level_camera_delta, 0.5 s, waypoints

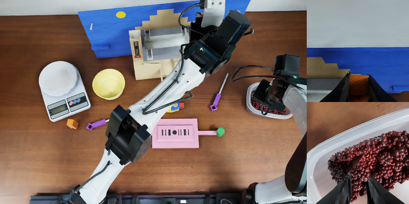R 373 827 315, 14 96 23, 83 1 -56, 16. L 134 618 494, -11 38 92, 99 1 12, 22. Camera 895, -1 94 35, 100 1 0

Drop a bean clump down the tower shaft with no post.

R502510501499509499499 L502502500501500500478
